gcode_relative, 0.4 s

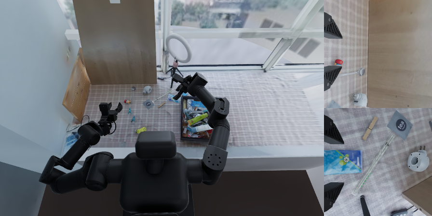R 644 -152 61, 15 40 -91, 94 -34 0, 76. L 505 289 152, 87 -1 -50, -1 -100 1, 53. Camera -135 -24 1211, 50 -1 -87, -2 -100 0

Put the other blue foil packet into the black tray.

T1 G91 G1 X4.5 Y14.9 Z-41.0 A0.2 B-0.1 C1.8 S75.3
T2 G91 G1 X0.0 Y0.0 Z0.0 A0.0 B0.0 C0.0 S54.3
